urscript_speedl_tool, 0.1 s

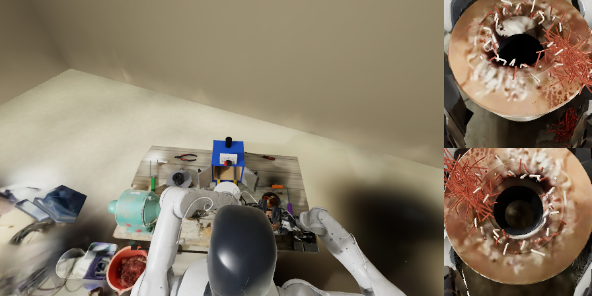R 287 1017 359, -65 73 21, 31 0 95, 102. L 249 1019 370, 87 44 -20, -22 0 -98, 97. Camera 1106, 2 76 65, 100 -2 0

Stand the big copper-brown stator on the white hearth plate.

speedl(in_tool([0.061, 0.004, -0.030, 0.00, 0.00, 0.00]), a=5) # right
rq_move(124) # right
speedl(in_tool([0.045, -0.010, -0.049, 0.00, 0.00, 0.00]), a=5) # left
rq_move(133) # left
